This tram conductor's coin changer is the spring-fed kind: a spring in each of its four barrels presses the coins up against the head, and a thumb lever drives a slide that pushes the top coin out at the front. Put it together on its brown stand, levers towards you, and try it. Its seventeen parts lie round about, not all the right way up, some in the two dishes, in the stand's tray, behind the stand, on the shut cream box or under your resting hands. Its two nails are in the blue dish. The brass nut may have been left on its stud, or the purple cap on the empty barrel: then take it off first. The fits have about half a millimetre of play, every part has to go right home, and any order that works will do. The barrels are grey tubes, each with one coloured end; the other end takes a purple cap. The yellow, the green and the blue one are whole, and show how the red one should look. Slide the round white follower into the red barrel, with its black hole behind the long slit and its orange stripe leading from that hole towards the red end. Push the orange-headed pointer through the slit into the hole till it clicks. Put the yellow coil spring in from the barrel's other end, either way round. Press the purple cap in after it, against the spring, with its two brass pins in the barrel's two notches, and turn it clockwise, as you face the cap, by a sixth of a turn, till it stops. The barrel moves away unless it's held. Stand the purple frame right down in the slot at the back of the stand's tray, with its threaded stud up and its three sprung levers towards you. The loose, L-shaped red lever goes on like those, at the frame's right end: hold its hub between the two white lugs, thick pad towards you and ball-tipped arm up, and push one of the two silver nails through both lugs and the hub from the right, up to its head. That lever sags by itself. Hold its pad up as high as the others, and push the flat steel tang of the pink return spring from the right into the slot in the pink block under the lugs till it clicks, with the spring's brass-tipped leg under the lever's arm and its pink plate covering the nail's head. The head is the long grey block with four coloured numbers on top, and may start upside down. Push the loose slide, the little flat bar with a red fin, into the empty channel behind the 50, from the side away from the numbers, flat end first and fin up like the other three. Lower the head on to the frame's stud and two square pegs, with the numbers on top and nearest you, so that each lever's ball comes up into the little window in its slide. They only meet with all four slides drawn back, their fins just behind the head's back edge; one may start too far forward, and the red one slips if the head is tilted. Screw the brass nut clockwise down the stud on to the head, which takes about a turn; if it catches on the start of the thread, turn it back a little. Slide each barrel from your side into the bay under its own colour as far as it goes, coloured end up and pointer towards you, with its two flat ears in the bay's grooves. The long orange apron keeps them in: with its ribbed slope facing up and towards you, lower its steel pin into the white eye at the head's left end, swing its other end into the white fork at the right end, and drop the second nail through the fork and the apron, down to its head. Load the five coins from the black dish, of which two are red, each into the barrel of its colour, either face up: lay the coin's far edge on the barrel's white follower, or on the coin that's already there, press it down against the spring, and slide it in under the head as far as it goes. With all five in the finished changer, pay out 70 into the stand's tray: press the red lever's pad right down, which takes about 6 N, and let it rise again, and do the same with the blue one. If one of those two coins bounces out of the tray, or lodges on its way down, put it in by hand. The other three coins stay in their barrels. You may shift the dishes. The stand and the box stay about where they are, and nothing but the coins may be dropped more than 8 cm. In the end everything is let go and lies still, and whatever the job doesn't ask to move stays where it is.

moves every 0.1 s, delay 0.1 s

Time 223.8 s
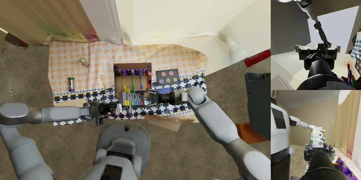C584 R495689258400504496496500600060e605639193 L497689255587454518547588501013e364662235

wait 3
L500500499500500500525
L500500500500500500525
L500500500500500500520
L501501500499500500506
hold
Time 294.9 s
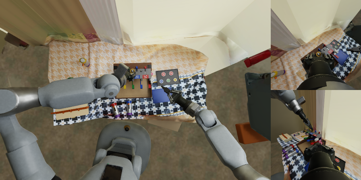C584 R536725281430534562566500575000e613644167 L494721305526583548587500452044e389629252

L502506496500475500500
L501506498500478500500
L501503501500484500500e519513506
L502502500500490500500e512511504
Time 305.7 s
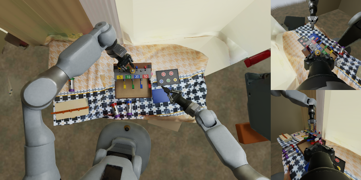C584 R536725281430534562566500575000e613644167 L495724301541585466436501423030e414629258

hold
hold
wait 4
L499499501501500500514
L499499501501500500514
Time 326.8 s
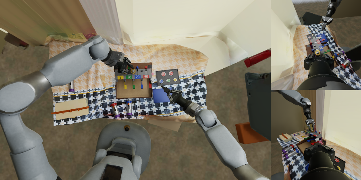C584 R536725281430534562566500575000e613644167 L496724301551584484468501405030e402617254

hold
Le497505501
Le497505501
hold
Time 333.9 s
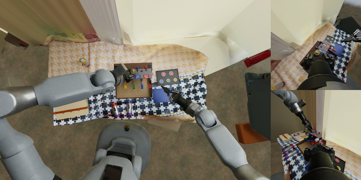C584 R536725281430534562566500575000e613644167 L496724302542584534562501421039e390614249

L499500501500500500494
L499500501500500500487
L499500501500500500487
L500500500500500500487
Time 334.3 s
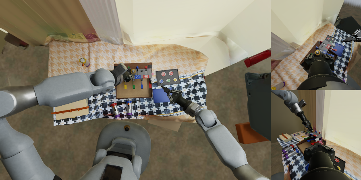C584 R536725281430534562566500575000e613644167 L495724302542584534561501421030e390614249

L500500500500500500487
L500500500500500500494
L500500500500500500494
L500500500500507500494
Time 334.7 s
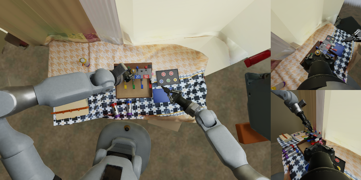C584 R536725281430534562566500575000e613644167 L495724302542584534561501421030e390614249

L500500500500515500504
L499501500499517500500e504489498
L499501500499516500500e509487498
L499501500500516501500
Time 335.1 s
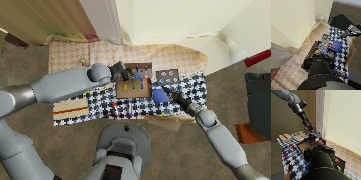C584 R536725281430534562566500575000e613644167 L496724302549584523541501409030e391612249

L499501500500517500500
L499501500499517500500
L499500501499516500500
L499500501499517501500
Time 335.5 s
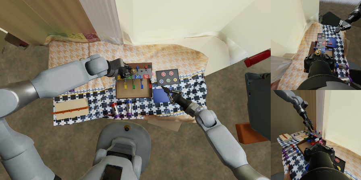C584 R536725281430534562566500575000e613644167 L496724302553584510517502401030e394611249

L499500501499517501500
L499500501500517500500
L499500501500517500500
L499500501499516500500
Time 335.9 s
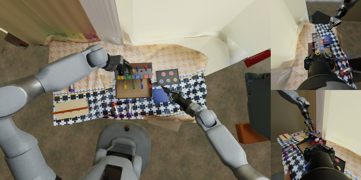C584 R536725281430534562566500575000e613644167 L496724302553585496490502400030e400612251

L499500501499516500500
L499500501500517500500
L499500502500518501500e514516507
L500500502500510501500e507512505
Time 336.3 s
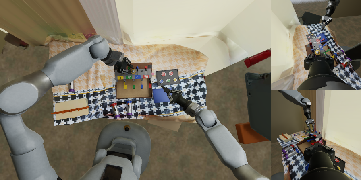C584 R536725281430534562566500575000e613644167 L495724302550585483465501406032e405615254

hold
hold
hold
L501500500500505499490
L502500499500510499490
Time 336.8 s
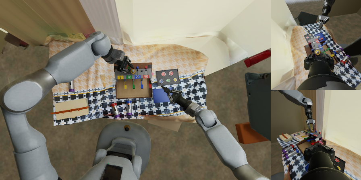C584 R536725281430534562566500575000e613644167 L495724302549585480461501408032e408618255

L502500500500512500490
L502500500500512500490
L503500500500507500490
L503500500
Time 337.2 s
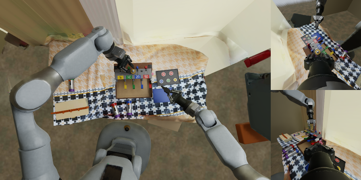C584 R536725281430534562566500575000e613644167 L495724302545585473448501414032e411621256

L503500499e498504501
L503500498e497504501
L503500499
L502501499
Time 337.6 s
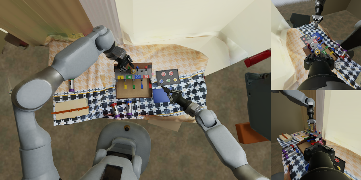C584 R536725281430534562566500575000e613644167 L495724302545585473448501415032e412622256

L502501499
L502500499
L502500499
L503501499
L503501499
L502500499
L502500498
L502501499500500499514
L502501499500500499510
L502500499499500500507
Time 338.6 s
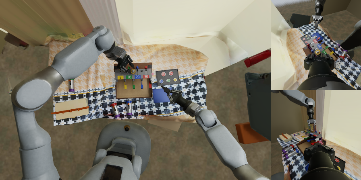C584 R536725281430534562566500575000e613644167 L495725302546585473448501415041e412622256

hold
hold
hold
hold
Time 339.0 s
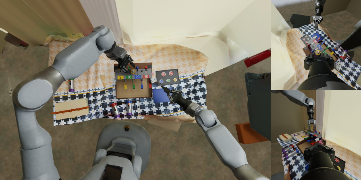C584 R536725281430534562566500575000e613644167 L496724302545585473448500415041e412622256

hold
L496495502
L492489504
L488479508
L486471511
L492481509
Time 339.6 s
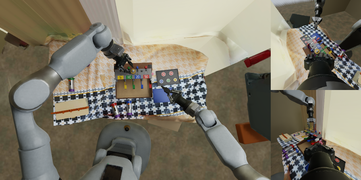C584 R536725281430534562566500575000e613644167 L491718303545585472447499415041e410620256

L498493505
hold
hold
L490499508500494499513
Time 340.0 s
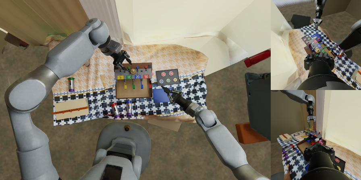C584 R536725281430534562566500575000e613644167 L491716304545585473448500415041e407619255

L480498517500487498513
L462496529499478496508
L453495534498472495500
L443499534497470495500
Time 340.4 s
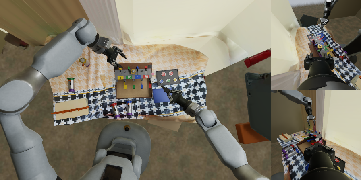C584 R536725281430534562566500575000e613644167 L477714316556582487476501403053e394619252

L442500530497471495500e441514481
L439504525496471496500e441518477
L441505520495471495500
L441509513495472495500
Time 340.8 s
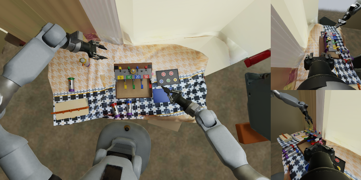C584 R536725281430534562566500575000e613644167 L452715327563577509520496402053e372624242

L438512510495473496500
L438516503493474496500
L438519498492474496500e461522466
L439524491491474497500e462523463
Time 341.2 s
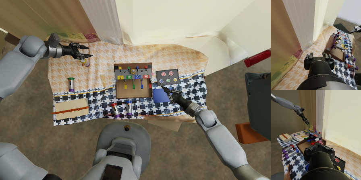C584 R536725281430534562566500575000e613644167 L425722330560575527556485419053e355629229

L442525486491475497500
L448527479490477496500
L449531474489477496500
L454536466488477496500
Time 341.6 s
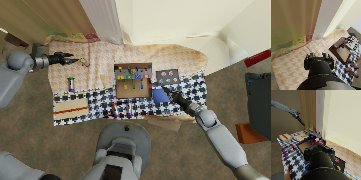C584 R536725281430534562566500575000e613644167 L401733323552577537580471448053e344636214

L459537460487478496500
L467539453485481496500
L473539452485482495500
L482536453486484495500
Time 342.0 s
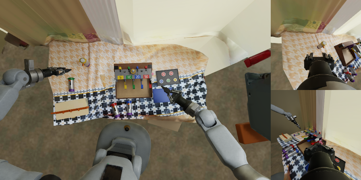C584 R536725281430534562566500575000e613644167 L386748306547580537588457482053e337640202

L486533454487487496500
L493525462490490496500
L495521468492492497500
L497515478494495498500
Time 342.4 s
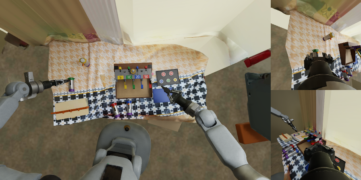C584 R536725281430534562566500575000e613644167 L382759290546583533587450504053e335641195

L498510485496496499500
L498505492498498500500
L499503495
L500501498
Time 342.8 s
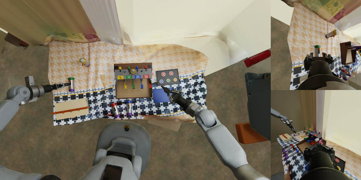C584 R536725281430534562566500575000e613644167 L381761287546583531586450508053e334641193

L500501498
L500501498
L500501498
L500501498
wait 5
L503506501500500500495
L505511501500500500495
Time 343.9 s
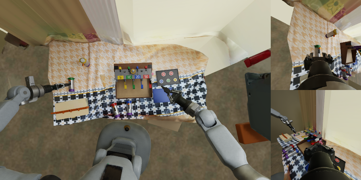C584 R536725281430534562566500575000e613644167 L382762286546583531586450508052e335641194

L506511501
L504508502
L503506502
L503505502
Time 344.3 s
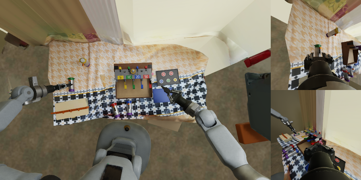C584 R536725281430534562566500575000e613644167 L384766286546583531586450508049e336641197

L503505502
L503505503
L502503502
L502502502
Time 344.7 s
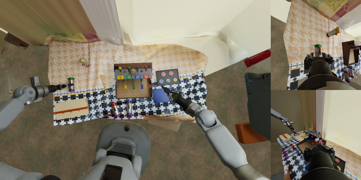C584 R536725281430534562566500575000e613644167 L384768287546583531586450508049e336641199

L502503503
L502502502500500500460
L501501501500500500460
L500501501500500500464
